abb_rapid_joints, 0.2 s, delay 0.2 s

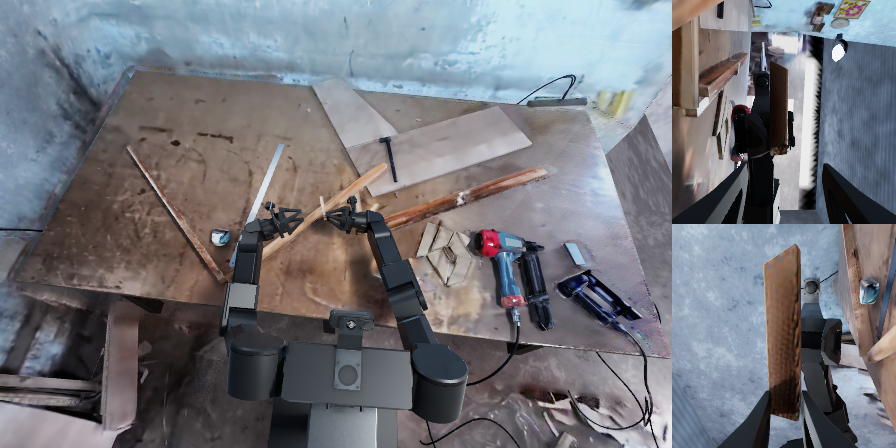R joints -44 -2 25 -45 -117 -2 73, 545 95 184, -3 99 16, -14 15 -98, 20. L joints 26 -22 -5 73 118 13 -65, 535 197 183, 45 -89 7, 6 11 99, 50. Camera -82 29 1271, 48 3 -88, 9 -100 2
T_ROB_R: MoveAbsJ [-44.0,-2.0,25.2,-45.1,-116.9,-1.8,72.5], vmax, fine, tool0;
T_ROB_R: g_MoveTo 19.9;
T_ROB_L: MoveAbsJ [26.4,-21.6,-5.1,73.4,118.4,12.7,-65.0], vmax, fine, tool0;
T_ROB_L: g_MoveTo 49.6;

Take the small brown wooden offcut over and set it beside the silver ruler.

T_ROB_R: MoveAbsJ [-44.1,-2.3,25.2,-45.4,-116.9,-1.4,72.6], vmax, fine, tool0;
T_ROB_R: g_MoveTo 0.0;
T_ROB_L: MoveAbsJ [26.3,-21.4,-5.1,73.5,118.5,12.7,-65.0], vmax, fine, tool0;
T_ROB_L: g_MoveTo 50.5;
